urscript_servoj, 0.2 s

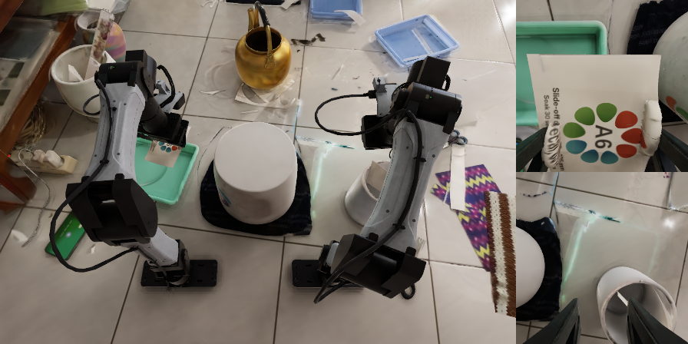R joints -22 75 90 -83 -10 -24, 255 -274 283, 41 2 -91, 6 -100 1, 37. L joints 5 91 93 -85 3 20, 296 216 217, 12 -4 -99, -26 -97 1, 77. Camera -129 -26 864, 46 2 -89, 0 -100 -2
servoj([-0.3917, 1.3076, 1.5780, -1.4468, -0.1759, -0.4272]) # right
rq_move(158) # right
servoj([0.0870, 1.5934, 1.6257, -1.4907, 0.0506, 0.3451]) # left
rq_move(55) # left

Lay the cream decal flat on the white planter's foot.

servoj([-0.6047, 1.2750, 1.4893, -1.4497, -0.3631, -0.8716]) # right
rq_move(161) # right
servoj([-0.1198, 1.5596, 1.7476, -1.5823, 0.0988, 0.4724]) # left
rq_move(65) # left
